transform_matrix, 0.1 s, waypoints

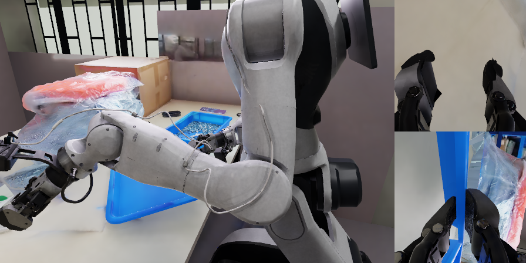R 280 -72 72, 79 56 -24, 20 14 97, 9. L 441 491 177, 65 50 -57, 61 -79 0, 51. Camera -54 767 534, 31 -87 -39, -94 -34 0
right matrix: -0.581 0.199 0.789 0.280 0.814 0.141 0.564 -0.072 0.001 0.970 -0.244 0.072; gripper: 0.009
left matrix: 0.453 0.614 0.646 0.441 0.354 -0.789 0.502 0.491 0.818 0.001 -0.575 0.177; gripper: 0.051

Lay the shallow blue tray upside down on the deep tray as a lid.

right matrix: -0.580 0.153 0.800 0.284 0.814 0.110 0.570 -0.070 -0.001 0.982 -0.189 0.086; gripper: 0.000
left matrix: 0.447 0.612 0.653 0.441 0.350 -0.791 0.501 0.491 0.823 0.005 -0.568 0.178
